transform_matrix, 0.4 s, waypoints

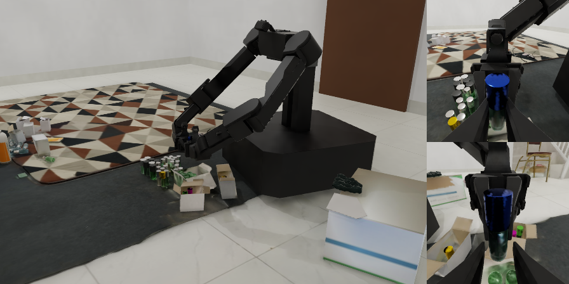R 447 -6 196, 1 100 -9, 100 -1 0, 35. L 447 3 228, -1 -100 -10, -100 1 0, 18. Camera 954 1681 879, -33 -88 -34, -94 35 0
right matrix: 0.003 1.000 0.008 0.447 0.091 -0.009 0.996 -0.006 0.996 -0.003 -0.091 0.196; gripper: 0.035
left matrix: -0.004 -1.000 -0.006 0.447 -0.100 0.006 -0.995 0.003 0.995 -0.003 -0.100 0.228; gripper: 0.018

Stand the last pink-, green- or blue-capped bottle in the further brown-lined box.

right gripper: 0.011
left matrix: -0.005 -1.000 -0.005 0.447 -0.100 0.006 -0.995 0.002 0.995 -0.005 -0.100 0.228; gripper: 0.005
